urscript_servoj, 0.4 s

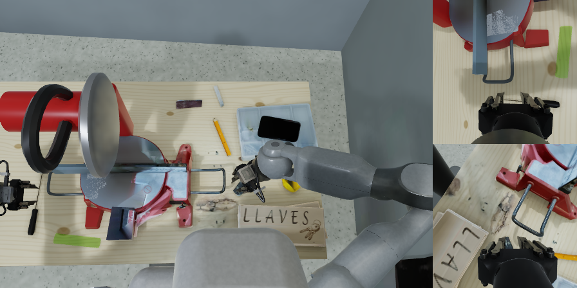R joints 34 39 -90 114 22 -24 -47, 367 -96 84, 0 28 -96, 87 48 14, 30. L joints 141 -10 -94 -93 1 -11 59, 343 561 105, 23 -15 -96, -97 2 -24, 41. Camera 50 -3 1294, 36 -2 -93, -2 -100 2
servoj([0.6000, 0.6723, -1.5785, 1.9932, 0.3791, -0.4152, -0.8257]) # right
rq_move(169) # right
servoj([2.4594, -0.1800, -1.6409, -1.6237, 0.0215, -0.2000, 1.0254]) # left
rq_move(139) # left

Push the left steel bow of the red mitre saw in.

rq_move(171) # right
servoj([2.4639, -0.1089, -1.5910, -1.5326, -0.0136, -0.1897, 0.8824]) # left
rq_move(169) # left
